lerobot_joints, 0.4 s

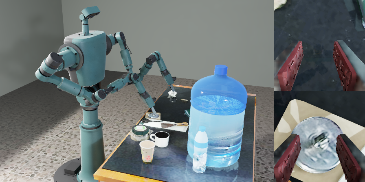R joints 137 -125 19 49 17 -74 -142, 402 131 45, 37 28 -89, 62 -79 1, 33. L joints -110 -98 127 -113 20 122 -54, 481 335 139, 38 20 -91, 48 -88 1, 28. Camera 948 -1674 871, -32 88 -34, 94 34 0
{"right_j1.pos": 136.6, "right_j2.pos": -125.4, "right_j3.pos": 19.5, "right_j4.pos": 49.1, "right_j5.pos": 16.7, "right_j6.pos": -74.1, "right_j7.pos": -141.6, "right_grip.pos": 39, "left_j1.pos": -110.3, "left_j2.pos": -98.1, "left_j3.pos": 126.7, "left_j4.pos": -113.1, "left_j5.pos": 19.9, "left_j6.pos": 121.7, "left_j7.pos": -53.8, "left_grip.pos": 32}

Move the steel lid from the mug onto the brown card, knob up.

{"right_j1.pos": 138.5, "right_j2.pos": -126.0, "right_j3.pos": 21.1, "right_j4.pos": 51.4, "right_j5.pos": 17.5, "right_j6.pos": -77.5, "right_j7.pos": -141.7, "right_grip.pos": 39, "left_j1.pos": -110.3, "left_j2.pos": -98.1, "left_j3.pos": 126.7, "left_j4.pos": -113.1, "left_j5.pos": 19.9, "left_j6.pos": 121.7, "left_j7.pos": -53.8, "left_grip.pos": 32}
